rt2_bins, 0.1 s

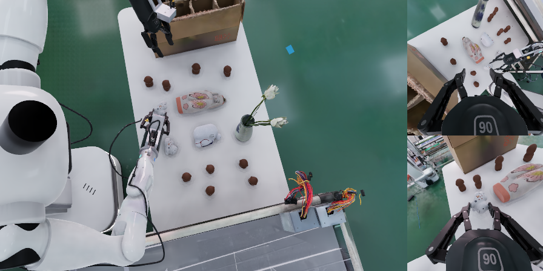R 276 234 63, 19 83 -53, 90 -36 -23, 52. L 355 401 287, 26 -47 -84, -58 -77 25, 69. Camera 404 -215 1333, 4 24 -97, 99 -15 0

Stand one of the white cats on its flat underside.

0 126 123 131 125 119 138 226 128 128 128 128 128 128 74
